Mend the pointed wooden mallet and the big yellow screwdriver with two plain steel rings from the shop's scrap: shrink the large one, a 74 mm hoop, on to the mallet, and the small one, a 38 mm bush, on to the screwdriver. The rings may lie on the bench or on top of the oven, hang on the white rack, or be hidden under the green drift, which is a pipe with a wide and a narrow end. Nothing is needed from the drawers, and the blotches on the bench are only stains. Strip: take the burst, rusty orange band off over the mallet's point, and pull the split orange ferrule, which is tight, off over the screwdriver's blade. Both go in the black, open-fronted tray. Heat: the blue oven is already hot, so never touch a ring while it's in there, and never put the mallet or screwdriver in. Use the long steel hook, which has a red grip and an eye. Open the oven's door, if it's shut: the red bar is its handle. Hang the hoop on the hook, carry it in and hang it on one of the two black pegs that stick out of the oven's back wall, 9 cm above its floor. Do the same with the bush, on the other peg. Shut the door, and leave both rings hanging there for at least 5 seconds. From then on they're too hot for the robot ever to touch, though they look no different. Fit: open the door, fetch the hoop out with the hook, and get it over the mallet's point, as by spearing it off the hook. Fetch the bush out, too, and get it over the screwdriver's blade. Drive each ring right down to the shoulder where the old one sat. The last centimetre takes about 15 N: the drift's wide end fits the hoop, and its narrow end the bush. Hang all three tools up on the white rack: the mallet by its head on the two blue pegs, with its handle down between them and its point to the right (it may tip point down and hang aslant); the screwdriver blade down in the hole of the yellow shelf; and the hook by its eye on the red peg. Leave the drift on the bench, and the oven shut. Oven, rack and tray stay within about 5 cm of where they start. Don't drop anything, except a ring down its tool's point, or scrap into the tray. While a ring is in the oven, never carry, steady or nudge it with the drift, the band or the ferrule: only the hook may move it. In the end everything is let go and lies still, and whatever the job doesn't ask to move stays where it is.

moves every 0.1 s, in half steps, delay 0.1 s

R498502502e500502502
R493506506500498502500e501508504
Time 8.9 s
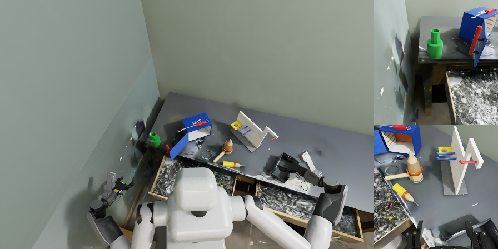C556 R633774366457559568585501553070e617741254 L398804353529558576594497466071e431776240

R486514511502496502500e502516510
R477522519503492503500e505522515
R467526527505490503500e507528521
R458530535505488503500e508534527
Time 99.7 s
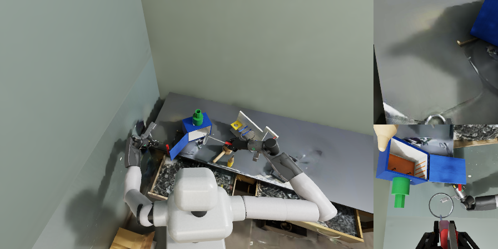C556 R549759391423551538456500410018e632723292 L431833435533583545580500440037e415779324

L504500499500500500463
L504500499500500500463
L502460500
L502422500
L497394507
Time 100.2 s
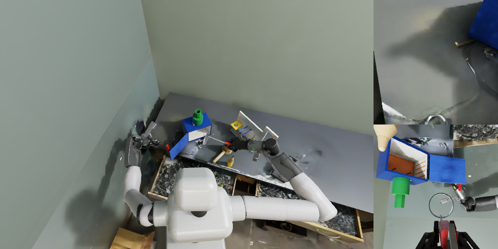C556 R549759391423551538456500410018e632723292 L432828435534583544580499440038e414778324

L497394505
L497434505
L497476505e484486501
Le489492498
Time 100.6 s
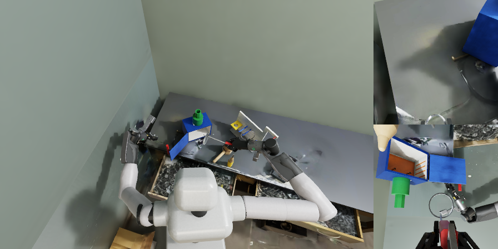C556 R549759391423551538456500410018e632723292 L432813436534583545580499440038e410774326

L492500500
L496498501
L496498501
hold
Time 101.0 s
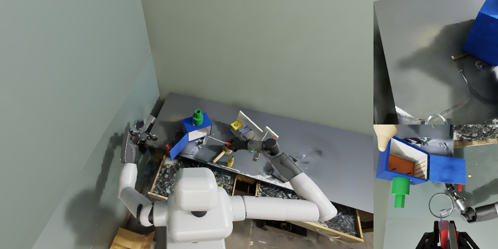C556 R549759391423551538456500410018e632723292 L432813436533583544580500440038e409773326

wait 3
R498502502e500500502
R492510510500502500490e500502508
R486520519502506500490e501504516
R474532524502508500490e501508524
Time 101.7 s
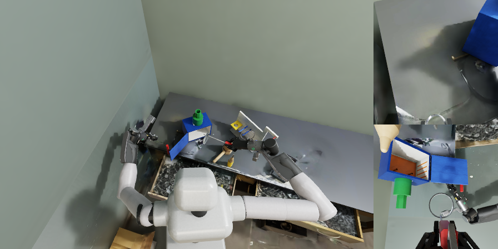C556 R549761392424551540454501411018e632723293 L432813436534583545580500440038e409773326

R467542525500508500490e501512533
R461550527500510500490e500516539
R457556528502512502490e499518541
R452560524500512502490e497522544
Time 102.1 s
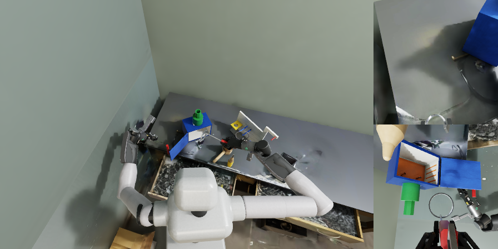C556 R544769399428550548446504416018e632726299 L432813436534583544580500440038e409773326

R452564523498514502490e495528546
R451564519500516502490e493534544
R453568510498518502490e492538540
R455568501497520505490e489542537
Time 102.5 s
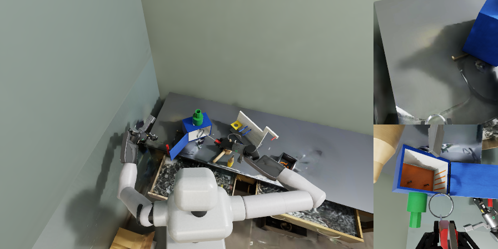C556 R537780406436549559435505424018e631731307 L432813436533583545580500440038e409773326

R458566497497520505490e489544533
R461560492497520503490e486546532
R467556487495518503490e485546526
R470552482495518503490e486544521
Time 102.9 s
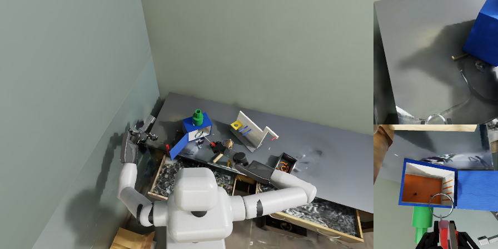C556 R532792407446549569423504436018e628739313 L432813436533583545580500440038e409773326

R478544482495518503490e485540517
R477538478495514503490e486536513
R483532479495512503490e490530508
R486524483495508503490e491524506
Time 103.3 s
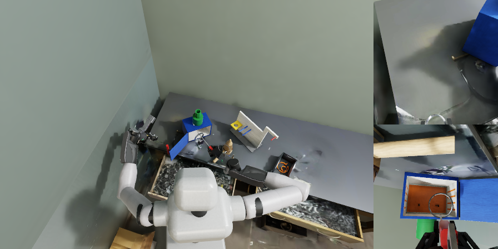C556 R529800405455550574415502447018e626746316 L432813436533583545580500440038e409773326

R489516488e495516503
R491506494e497508503
R493500497
R496498499
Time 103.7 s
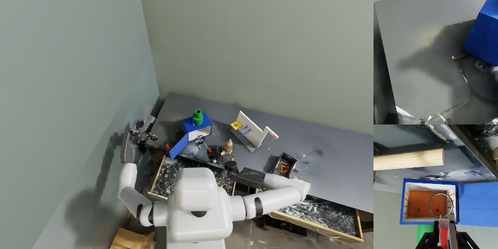C556 R528803403457551574414500450018e625748316 L432813436533583545580500440038e409773326

R494498499
R496498499
R496498499
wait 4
R492500510500504500490
R483500518500508500490
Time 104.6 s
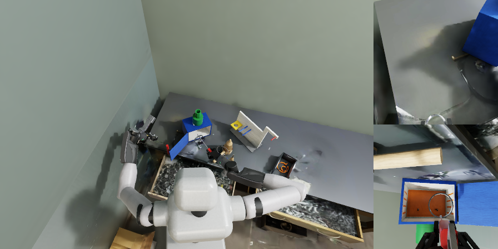C556 R528803403457551574413500450018e625749317 L432813436533583545580500440038e409773326

R478500521500508500490
R478498523500508500490
R481496525500510500490
R484496520500508502490
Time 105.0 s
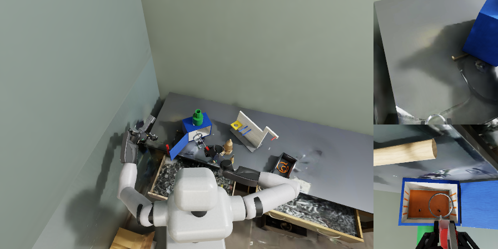C556 R524803407462552577410500455018e621755322 L432813436533583545580500440038e409773326

R482498520500506502490
R485500524500506500490
R481498526500506500490
R483496526500508500490
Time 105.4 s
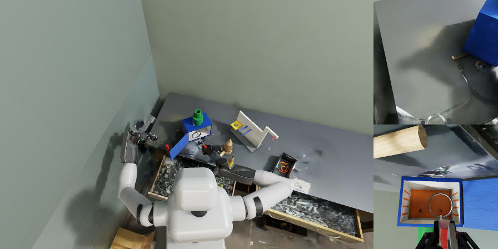C556 R521803411466552578408500460018e616759326 L432813436533583545580500440038e409773326

R481496526500508502490
R486498519
R490498521
R491498526500504500490
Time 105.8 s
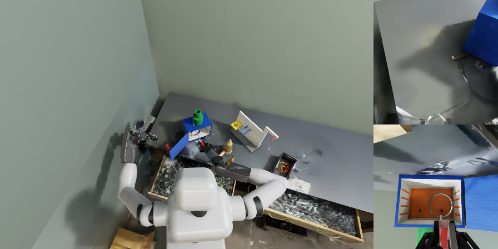C556 R517803415468551580407500463018e611763330 L432813436533583545580500440038e409773326

R488498529
R487498527
R491498526
R491498526
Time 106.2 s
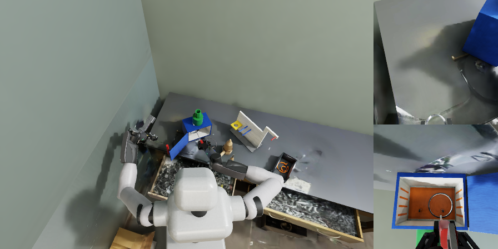C556 R515803420470551580406500465018e608765333 L432813436533583545580500440038e409773326

R490498529
R490498531
R490496531
R494498520
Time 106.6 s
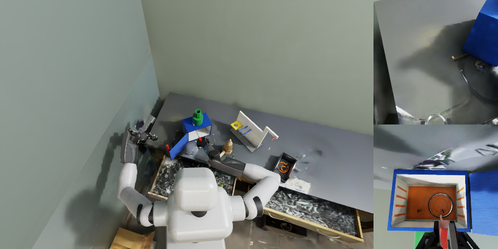C556 R513803425470551580406500465018e605765336 L432813436533583545580500440038e409773326

R494498520
R493500524
R494498520
R500506510495502497490
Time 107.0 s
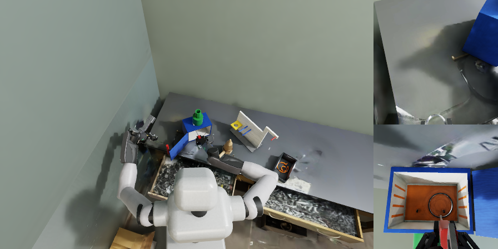C556 R512803429470551580406500465018e602766338 L432813436533583545580500440038e409773326

R503516505491502496490
R502520508487500497490
R499522506485500495490
R505510495491502496490
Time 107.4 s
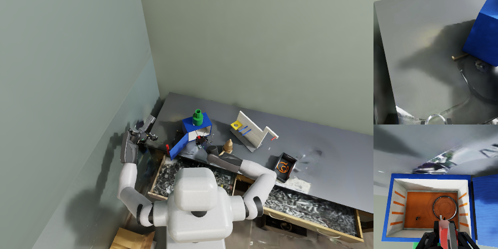C556 R512807430471558576406500465018e601766340 L432813436533583545580500440038e409773326

R508500482
R511500473
R517504476
R517504476
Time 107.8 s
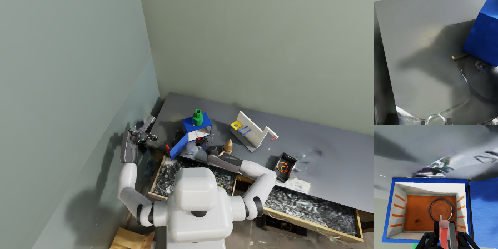C556 R512807426472560575406500465018e601766340 L432813436533583545580500440038e409773326

R519504474
R519504472
R519504472
R515504476
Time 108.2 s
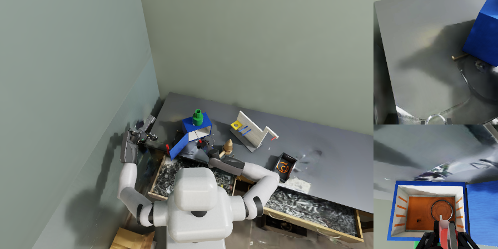C556 R514807421472560575406500465018e605765337 L432813436533583545580500440038e409773326

R520506477500496500490
R524504477500494500490
R528506476500494498490
R524504477500492500490
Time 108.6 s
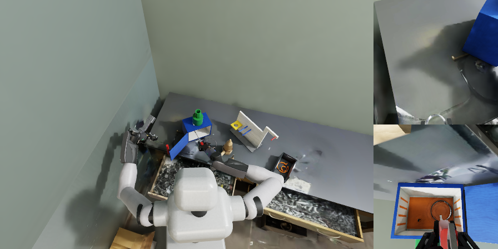C556 R517807416470559574407500462018e609764333 L432813436533583545580500440038e409773326

R524506479500494500490
R524506481500496498490
R519506482498496498490
R517504486498496498490
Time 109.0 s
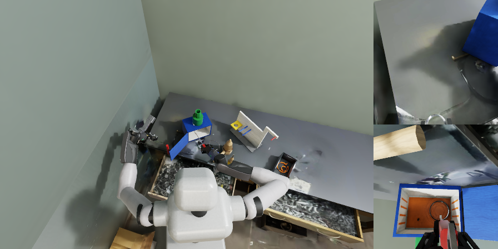C556 R520807412466559573409500458018e614760329 L432813436533583545580500440038e409773326

R517504486500496498490
R517504486500496498490
R516506486
R516504488500498500490
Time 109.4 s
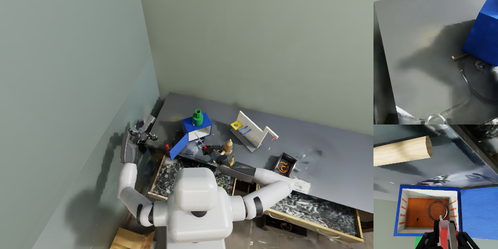C556 R522807410464559572411500455018e617758326 L432813436533583545580500440038e409773326

R512504489
R514506489500498498490
R512504489500496498490
R512506491
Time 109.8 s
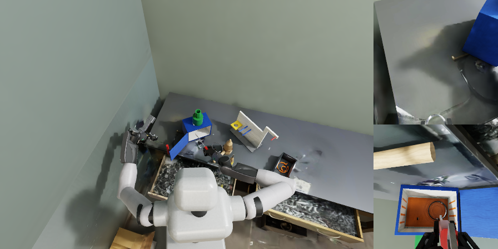C556 R523807408462559572412500453018e619756324 L432813436533583545580500440038e409773326

R512504491498498500490
R512504489
R514504491500498498490
R512504491
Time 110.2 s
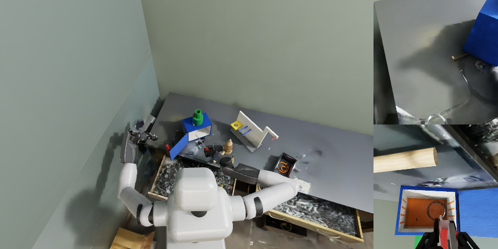C556 R524807406461559571413500451018e620754323 L432813436533583545580500440038e409773326

R512504491
R512504491500498500490
R510504490
R511506494
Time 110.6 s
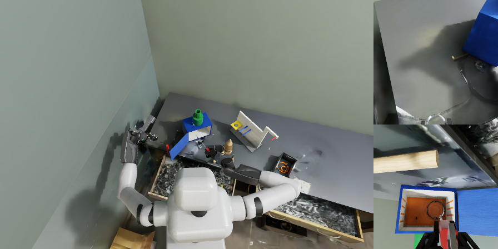C556 R525806405459558571413500450018e622753321 L432813436533583545580500440038e409773326

R507506496
R506504499
R506504499
R506504499
R506504499
R504504499
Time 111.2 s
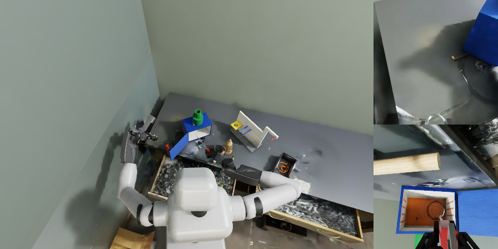C556 R526807404459558571413500450018e622752320 L432813436533583545580500440038e409773326

R502504500
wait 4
R488472490500484502490
R474444483501468504490
R477428497507470503490
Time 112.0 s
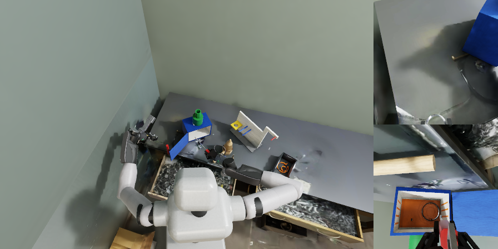C556 R524805401453559565418498443018e623750320 L432813436533583545580500440038e409773326

R481432506509474502490
R479438507507474503490
R482438510507474503490
R482438512507474503490
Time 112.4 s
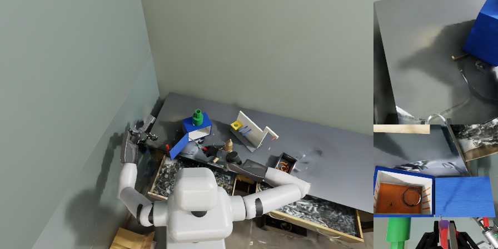C556 R518793400438556555432498426018e625745319 L432813436533583545580500440038e409773326

R483440514507476503490
R479438515507476503490
R471434510505472505490
R469432509505468505490
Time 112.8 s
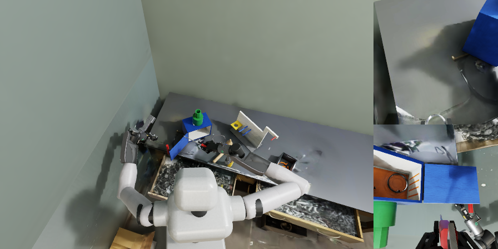C556 R515783401428554543448498415018e625743322 L432813436533583545580500440038e409773326

R471432510505468505490
R482454512505482505490
R492478510505496503490
R494494501
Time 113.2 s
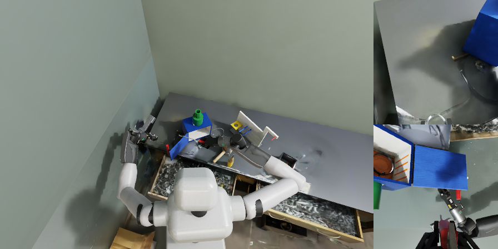C556 R511773402420551531463499407018e623742327 L432813436533583545580500440038e409773326

R494494499
R494494501
R494496501
R496496501
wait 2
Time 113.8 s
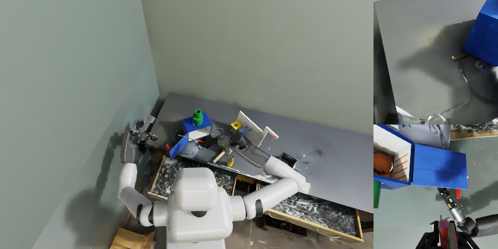C556 R510773402420551531463499407018e622742327 L432813436533583544580500440038e409773326

L515486493497500484490
L530472488493502469490
L532466487492500463490
L530464488492500463490
L534464487492500463490e484484501
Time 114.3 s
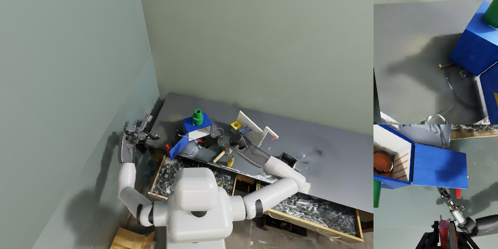C556 R510773402420551531463500407018e622742327 L438807433551576540577480440038e408772326

L534466487490500461490e482482500
L523472485489500468490
L530470486491502465490
L534466487492502463490
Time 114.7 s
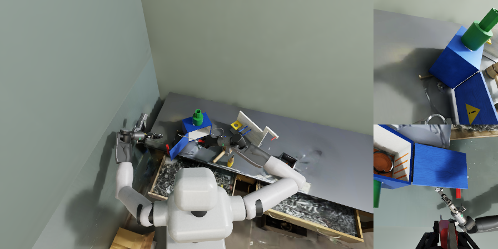C556 R510773402420551531463500407018e622742327 L445800430570562535568456441038e406770326

L534468487490500461490e495498497
L536468484490500461490e492498493
L525478484489500468490
L530474486491502465490
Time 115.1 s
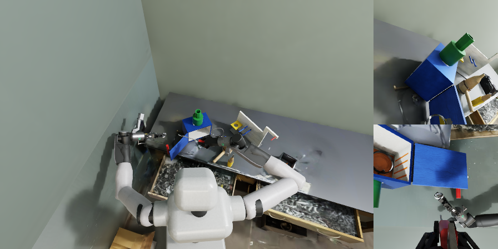C556 R510773402420551531463500407018e622742327 L452792427585542532552436444038e407771326

L536470484490502461490
L536470484490502461490e504512491
L536470484490502461490e503512487
L531478483489500468490
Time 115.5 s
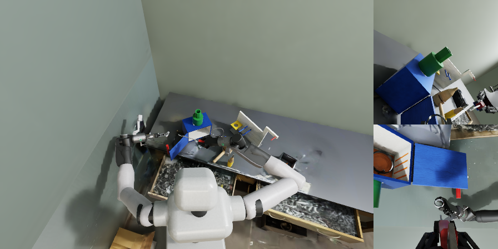C556 R510773402420551531463500407018e622742327 L459783424594518528531420448038e409774325

L533474483490500463490
L537468482492502461490
L537468484490502461490e516520486
L536468484492502463490e513518483
